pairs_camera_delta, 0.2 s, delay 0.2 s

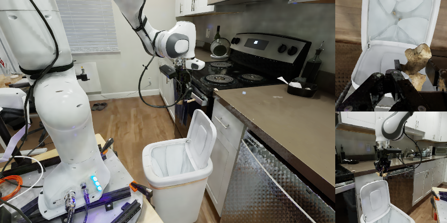R 75 -50 808, 0 88 48, -33 -45 83, 42. Camera 362, -1 -88 -48

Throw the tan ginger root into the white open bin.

position x=-42 y=+50 z=+13 rotation rx=+0.2 ry=+4.6 rz=+1.9 grip=-40
